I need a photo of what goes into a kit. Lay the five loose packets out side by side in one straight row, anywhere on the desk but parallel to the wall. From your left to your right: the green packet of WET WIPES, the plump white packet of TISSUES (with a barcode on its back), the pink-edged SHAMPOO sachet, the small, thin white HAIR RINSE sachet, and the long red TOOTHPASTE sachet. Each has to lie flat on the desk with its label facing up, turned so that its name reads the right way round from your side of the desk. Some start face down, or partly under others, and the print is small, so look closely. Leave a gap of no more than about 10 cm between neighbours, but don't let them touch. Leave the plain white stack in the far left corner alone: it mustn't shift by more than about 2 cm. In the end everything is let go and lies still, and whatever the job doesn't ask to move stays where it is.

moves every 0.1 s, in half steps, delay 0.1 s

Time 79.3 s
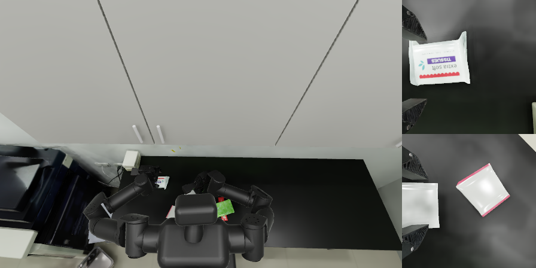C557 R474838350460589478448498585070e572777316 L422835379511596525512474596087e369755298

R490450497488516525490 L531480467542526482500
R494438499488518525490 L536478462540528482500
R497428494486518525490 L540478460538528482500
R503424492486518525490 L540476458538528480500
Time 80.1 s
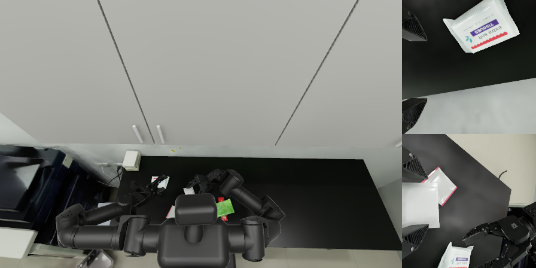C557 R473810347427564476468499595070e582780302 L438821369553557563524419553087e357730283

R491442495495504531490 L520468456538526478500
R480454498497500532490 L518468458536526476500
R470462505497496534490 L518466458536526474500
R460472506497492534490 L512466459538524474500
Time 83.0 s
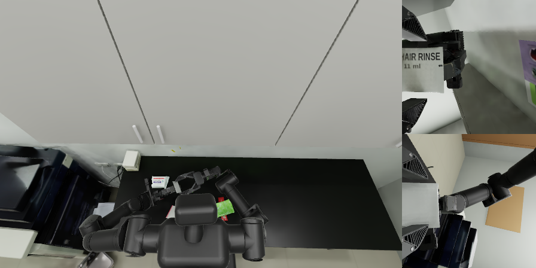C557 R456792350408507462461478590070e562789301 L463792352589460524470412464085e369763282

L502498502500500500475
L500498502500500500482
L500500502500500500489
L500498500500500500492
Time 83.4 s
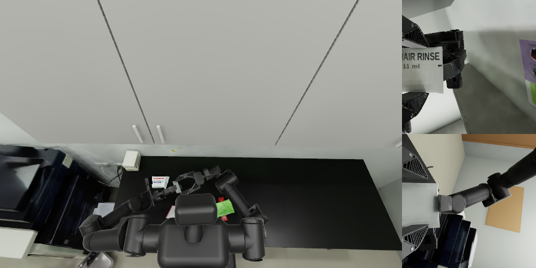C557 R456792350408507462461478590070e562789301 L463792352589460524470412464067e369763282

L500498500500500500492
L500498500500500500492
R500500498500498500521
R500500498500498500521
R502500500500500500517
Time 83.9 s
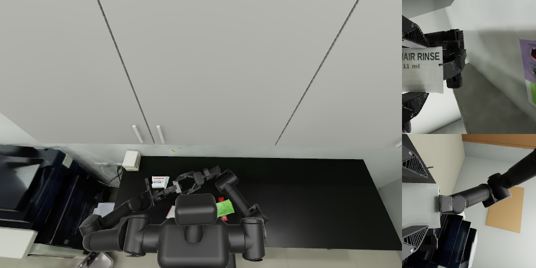C557 R456792350408507461461478589079e562789301 L463791352589460524470412464066e369763282

R504498502500500500507
R515498507e521490512 L492506499
R527498513e527486513 L486508497
R543510512503504488514 L487516495508508517490
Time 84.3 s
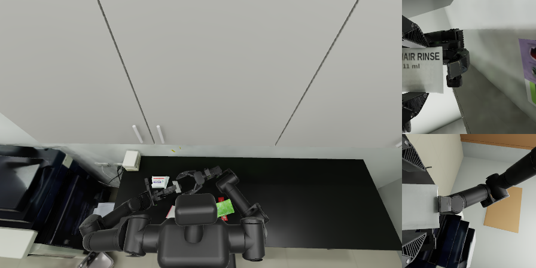C557 R458791351408506461461478589091e564788301 L462792352588460524470412463066e369762283

R551514507506506481514 L491520495517516532490
R564524502508506477511 L497520506524520540490
R572532495506508475505 L507526511526522542490
R575538489506508475500 L520534518526522542490
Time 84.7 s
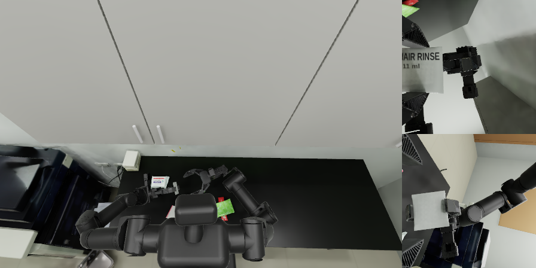C557 R468795351408519465461480590104e574785300 L461797351598480509486412455066e367758287

R575542485506506475500 L528540521526522544490
R573546483504506476500 L536544523526522542490
R570546481504506476500 L541544526526522542490
R570548479503506472500 L541546528526524542490
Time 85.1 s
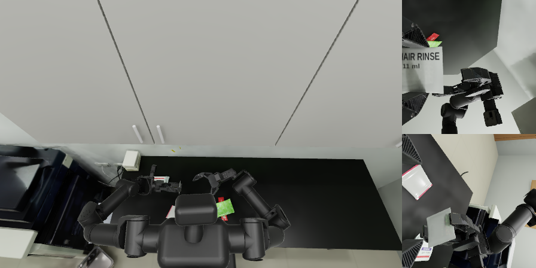C557 R482803348412536470462483591105e587780294 L467808355599513492505420440066e369758295

R568546479505508469500 L539542528526524542490e536522557
R568546479505508467500e547468463 L537542531526522542490e540520560
R568548475503506468500e541468466 L539542532526524540490
R566546475503506468500 L539546532526524542490
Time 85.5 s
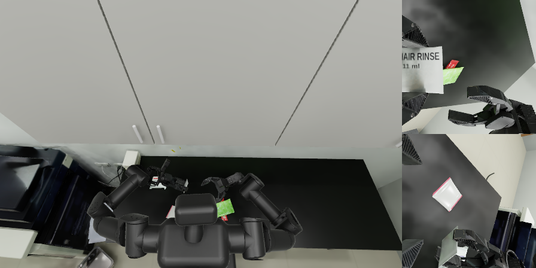C557 R495813344421556476464488593105e597773287 L474819360587546481517436425066e376762307

R566548477503506466500 L541546530526524542490
R566546475503506468500 L537546529524526542490
R566546475503506468500 L537546529524526542490
R568546475503504468500 L535546531524524544490
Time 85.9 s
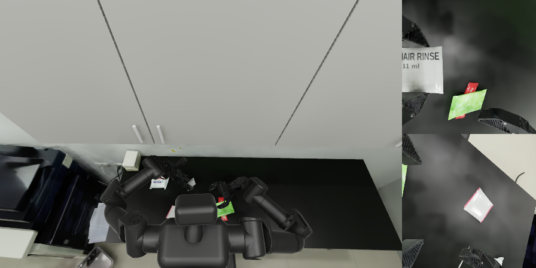C557 R510824340437576482467495594105e605765283 L481831367561577479520460410066e390762324

R568544477503504468500 L531546529524526544490
R570544479503504470500 L529544527524526544490
R568540479503502474500 L524546524524526544490
R563538482502502478500 L522542518524526544490
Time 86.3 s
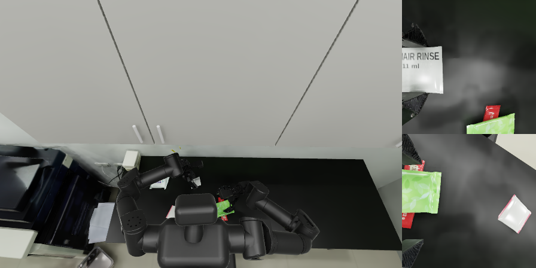C557 R524832337454588487469498595105e610758281 L487841373530594487512482402066e408759337

R557536484502502480500 L516540517524526544490
R541532488502502482500 L509532511520522536490
R527528489502502484500 L501526508517518530490
R511516491499500492500 L497526506510510519490
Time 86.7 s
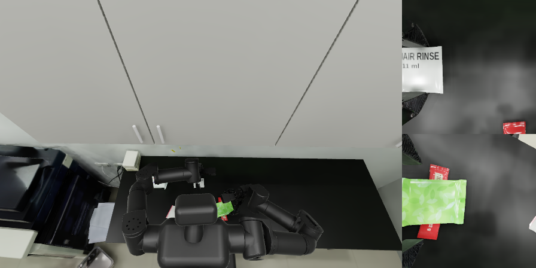C557 R533839336466594490471499596105e611755279 L489848375503600498499498400066e423756343

R501504494 L500526502503504506490
L494522505
L496516500
L498510500500500502516
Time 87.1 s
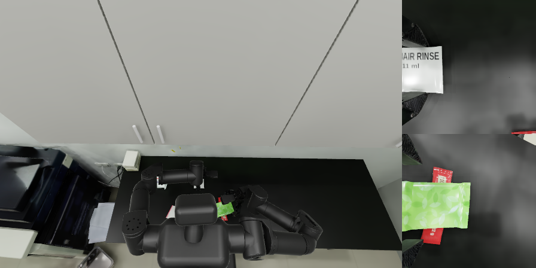C557 R533840335467594489470500595105e611755279 L489852376500600499498499400066e428756343

L500504500502500502516
L502502500502500500514
L500500500500500500506
L498492500
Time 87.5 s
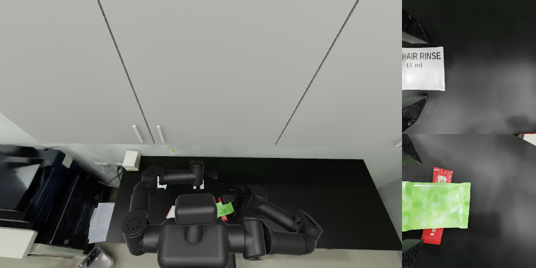C557 R533840335467594489470500595105e611755279 L489852375500600500498500400081e428757343

L498484502
L500464502
L500448502
L502444504
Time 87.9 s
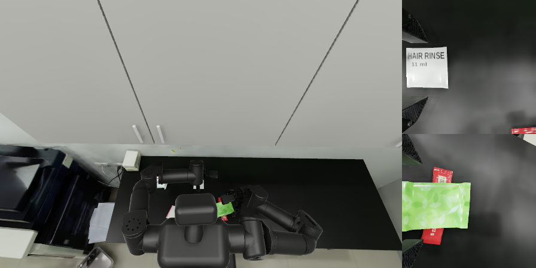C557 R533840335467594489470501595105e611755279 L489847375499600499498499400082e427755344

L500452504
L500472504
L500490502
hold
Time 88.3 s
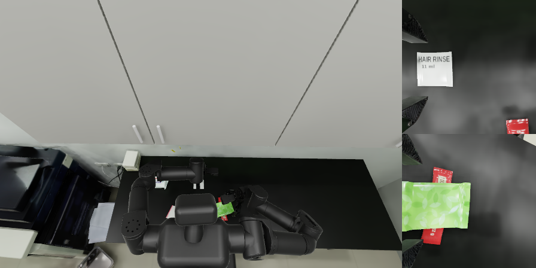C557 R533840335467594489470501595105e611755279 L489840376500600500498500400082e426750346

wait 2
R490524497500502504500
R480548496499502508500
R485562489496502504500
R495562492
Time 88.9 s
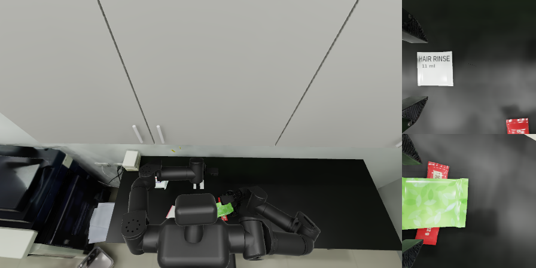C557 R531847335464593490471499596105e609759279 L489840376500600500498500400082e426750346

R499544494
R500526496
R500508500500500500492
R498496498500500502492
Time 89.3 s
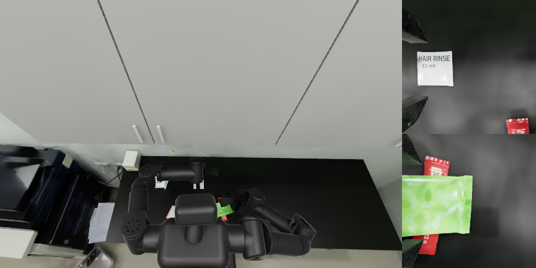C557 R531853334464593489472500596104e607762278 L489840376500600500498500400082e426750346

R500490498500500500485
R504490500500500498489
R508496499500500498481
R510498501502500498486
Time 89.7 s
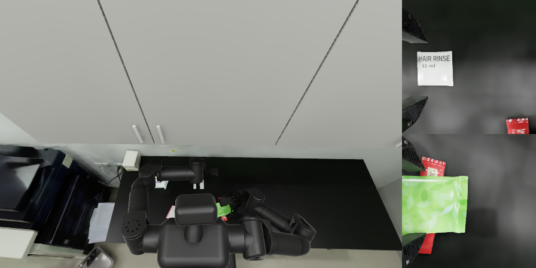C557 R529851334463592489472500596090e607762278 L489840376500600500498500400082e426750346

R510500501502500498488
R510502499500500498489
R510490499500500498489
R510478499
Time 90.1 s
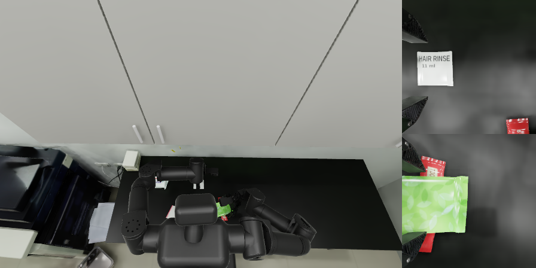C557 R529851334463592489472500596089e608762278 L489840376500600500498500400082e426750346

R508454499
R508440497
R506460499
R506488499
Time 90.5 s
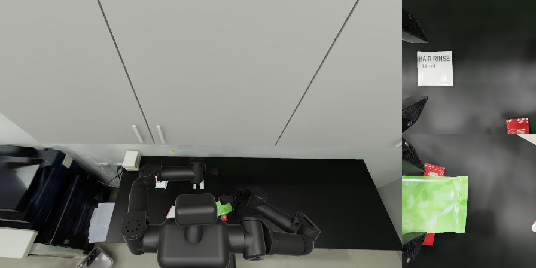C557 R530842335463592489472500596089e610758279 L489840376500600500498500400082e426750346

R506502495
R506502497
R506502497
R506502497
R506502497
R504500498
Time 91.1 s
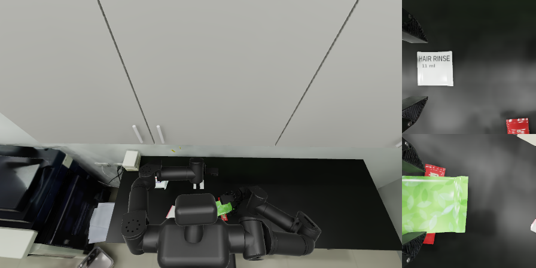C557 R530841334463592489472500596089e610757279 L489840376500600500498500400082e426750346

hold
hold
hold
R496492500497502510490 L498494500499500486527
R494484503494504523490 L498488500497498472527
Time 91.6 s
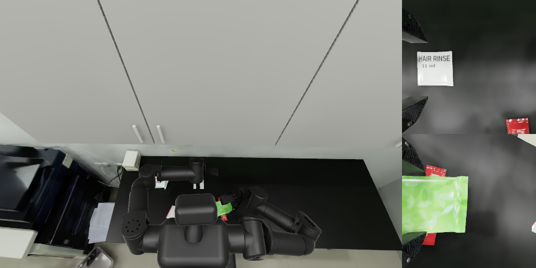C557 R529840333460591488472500596089e611756278 L490839375504600499497499400087e421752344

R493478513493508531490 L490480499496494458521
R483474516490512537490 L491472491495496448508
R468470523488512543490 L479466488493494446500
R455466531488512545490 L477462486493494444500
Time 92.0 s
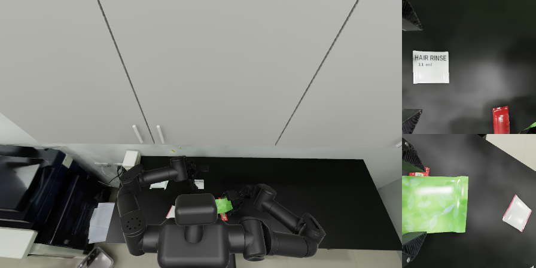C557 R526835335439578485477500597089e611755277 L488835375533594497499497400109e402755336

R435464535489514547490 L470456485495494444500
R426460539489514549490 L462452480495492446500
R418456544489512549490 L457444476493492446500
R412456547489512549490 L455438474493492446500
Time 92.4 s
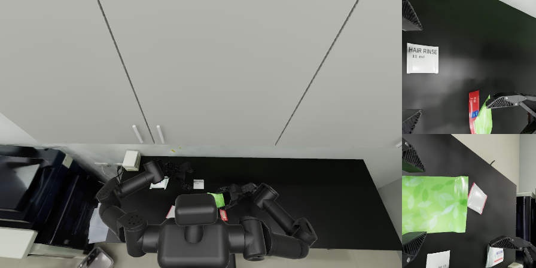C557 R514827342416552485485503599089e605766276 L483823371569573495501492400109e380757318

R404456548489512551490 L451440475495490446500
R402456546489512549490e409582513 L453444472495490446500
R402454546489510549490 L451454473493490448500
R404450548489512551490 L451458475495492448500
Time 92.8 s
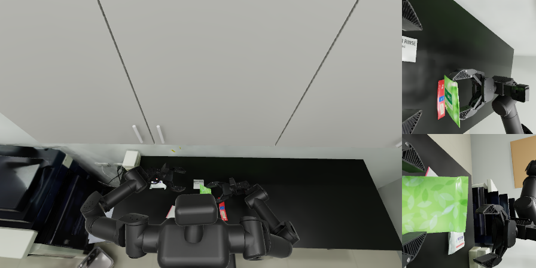C557 R496819350402519490491508599089e590781279 L475809366592538498502488401109e369755302

R410454545489512549490 L464470479497492448500e510542455
R411456539487510548490 L479482486495492448500e527564465
R429462531490508539490 L499492490495494454500
R444468524493506533490 L508500495497494466500
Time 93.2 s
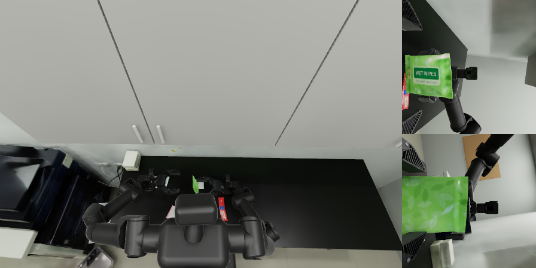C557 R481810359401486498495514599089e572791282 L469801362600501502502485401109e371762294

R467482513496504519490 L508500499498496482500
R482490506499500506490 L502504500
R492494503
R492494503
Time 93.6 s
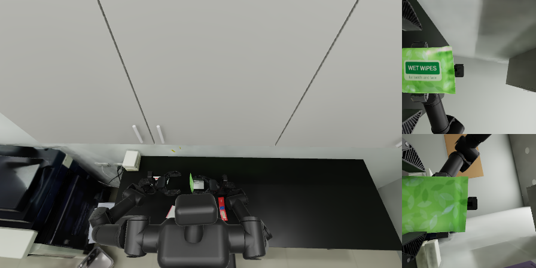C557 R476808361403476500496517599089e564793284 L469801362599490504503484401109e375768293

R492494501
R492494499
R494494499
R496496500
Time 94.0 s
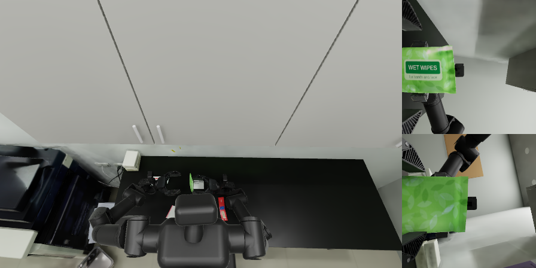C557 R475807361403476500496517599089e564793284 L470801362599490504502484401109e375768293

R498498500
hold
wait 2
L524496500
L548492499500496502500
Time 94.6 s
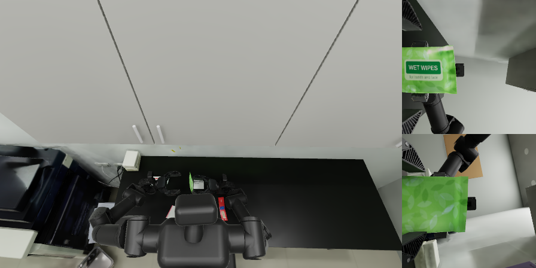C557 R475807361403475500496516599089e564793284 L470801362599490504503484401109e375768293

L564490498
L562492496
L546494499
L528494499
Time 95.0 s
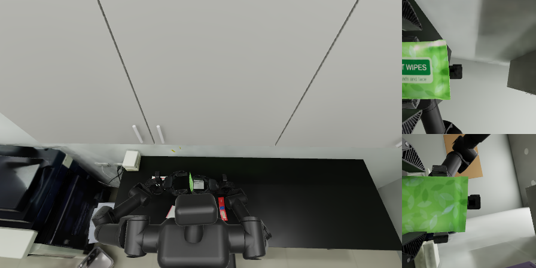C557 R475807361403475500496516599089e564793284 L481800362599490506505484401109e377770294

L512498501500500502486
L506500499500500502486
L502500498500500500471
L500502498500500500477
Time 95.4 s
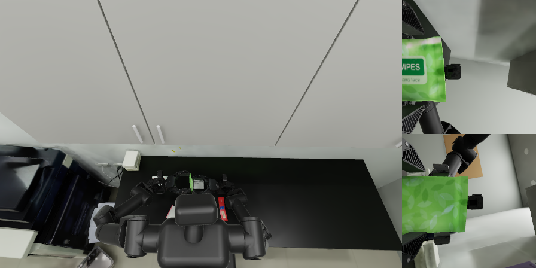C557 R475807361403475500496516599089e564793284 L484799362599490506505484401092e378771294

L500502498500500500485
L500502498500500502488
L500502498500500502488
L500502498500500500488
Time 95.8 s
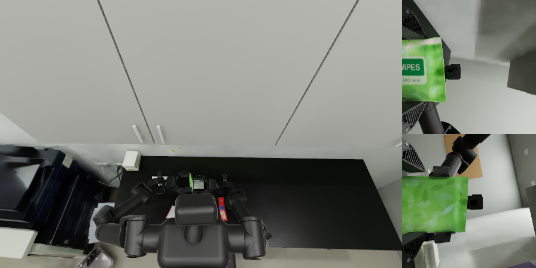C557 R475807361403475500495516599089e564793284 L484799362599491506505484401090e378771294

hold
hold
hold
hold
R500498502500502500520
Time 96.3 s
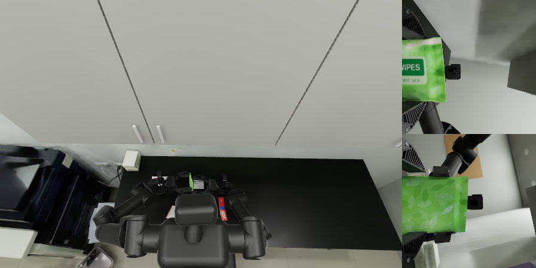C557 R475807361403475499495516599089e564793284 L484799362599491506505484401089e378771294

R500498502500502500520
R504500500500500500516
R506504497500500500507
R518506498 L492498503
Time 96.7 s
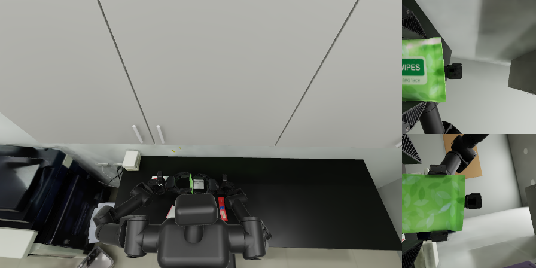C557 R475807361403475500496516599108e564793284 L484800362599491506505484401089e377770294

R530510499e523492506 L484498502
R532514499509492491460e528488523 L456510506500502518490
R528518495518484482460 L431518509500506536490
R528510499526482479460 L401524520505508546490
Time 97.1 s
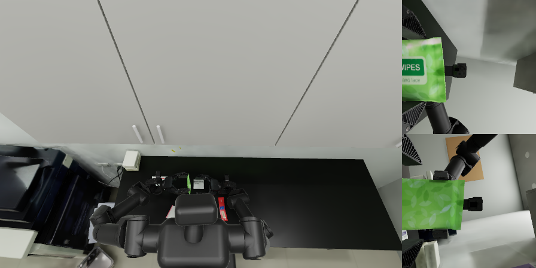C557 R479808360403477496493513599095e567792286 L478802362600499504504483402089e374766294

R532514495528480477475 L388532525507508550490
R535516492528480477490 L380542530507506552490
R537518492528480477500 L383542532507506550490e478456498
R541520488528480475500 L385548533507506550490e486468499
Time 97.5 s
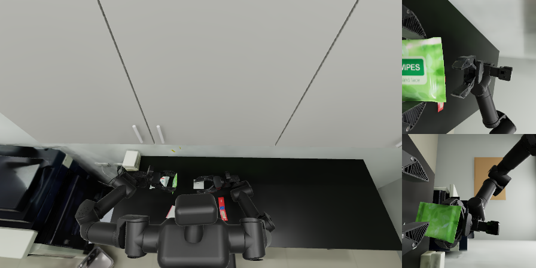C557 R484810358403493478479495598063e570789294 L456811365594535498503487401089e366752295

R543520488530480475500 L387548533509504551490
R545522484530478477500 L387550531509504551490
R545522484528478477500 L388550527507506552490
R547524483528480477500e543468526 L390552527507506552490
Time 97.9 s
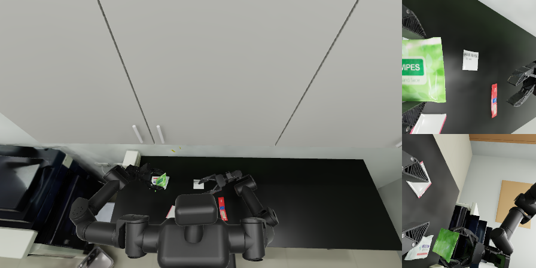C557 R491814355408514464462480590062e574785299 L432823370574568497502493400090e363747296

R548522481528480477500e547464526 L390552529507504552490
R550526477528478475500 L390554525507504552490
R548526475528478475500 L392552523507504550490e507514505
R548524477528478477500 L401548518505502546490e509520505
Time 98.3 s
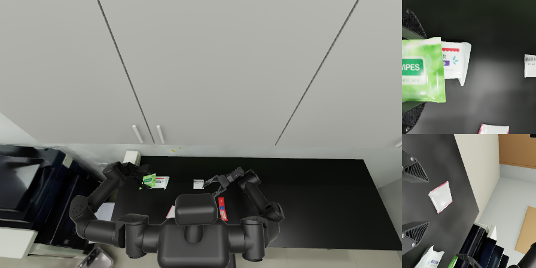C557 R498818350417535456446470578062e581780303 L408835375542591498499499400090e364745298

R550524477528478477500e545462512 L409548513502502540490
R550524477528478477500e549458509 L425544509501502534490
R554528475530478475500 L437540510501500532490
R548526475528480477500 L458536506501500528490
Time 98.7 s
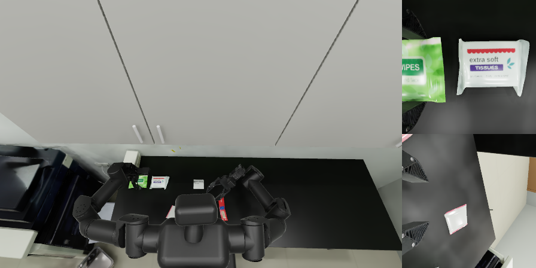C557 R506823345431556453430465562062e588774305 L390845378513599499498500400090e366749299

R548524475528480477500 L476534504500500524490
R546524475528478477500e538466496 L492530503499502512490
R544524476526478477500e538464496 L502528502
R546524477528478477500 L494518503
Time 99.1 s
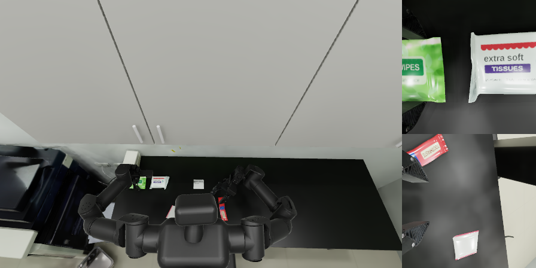C557 R514828341448574458416466543062e594769303 L386852378500600499497499400090e368753302

R542522478528478479500 L498512502
R538522478526480477500 L498506502502500500516
R536520480526480477500 L500504500502500500516
R534518483528480479500 L498500500500498500514
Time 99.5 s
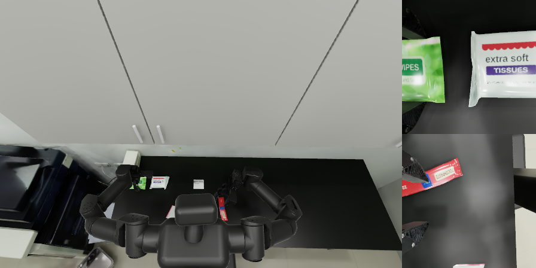C557 R520833337467589468406473522062e598766301 L386855378500600500497500400095e369754302

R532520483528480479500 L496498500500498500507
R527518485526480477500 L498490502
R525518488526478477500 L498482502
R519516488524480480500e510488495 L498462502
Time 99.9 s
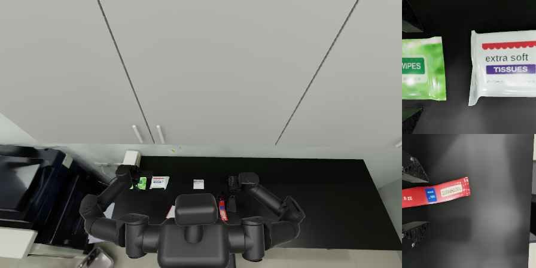C557 R525837335485597484401485503062e600765299 L385854378500600499497499400106e368753302

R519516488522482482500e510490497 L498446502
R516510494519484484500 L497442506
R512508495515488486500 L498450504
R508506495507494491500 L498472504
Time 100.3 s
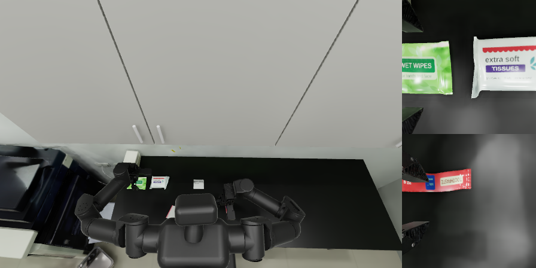C557 R527839334498600498401498490062e601764298 L385845378500600499498499400106e366750300

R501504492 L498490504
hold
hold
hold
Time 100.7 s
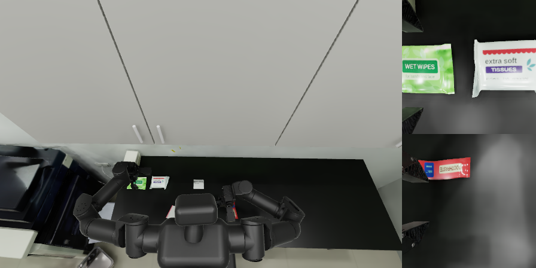C557 R528840333500600500401500488062e601765298 L385842378500600500498500400106e366748300

R518494502
R537486508
R572486517502506498500
R592492519502508498500
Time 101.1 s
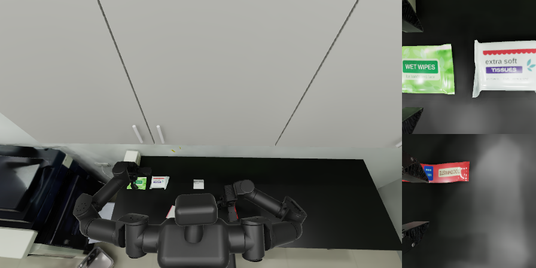C557 R533838334499600499401499489062e604761296 L385842378500600500498500400106e366748300

R584506514
R567516511
R539512506
R524504504
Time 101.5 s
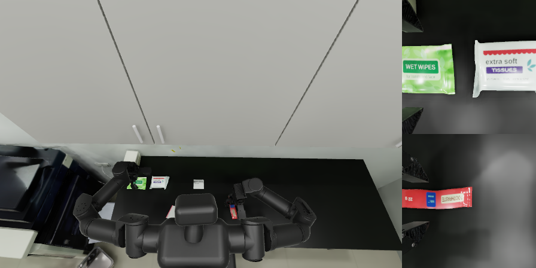C557 R543840336499600499400499490062e609755294 L385842378500600500498500400106e366748300

R512500503
R512500503
R512500503
R512500503
R510500501
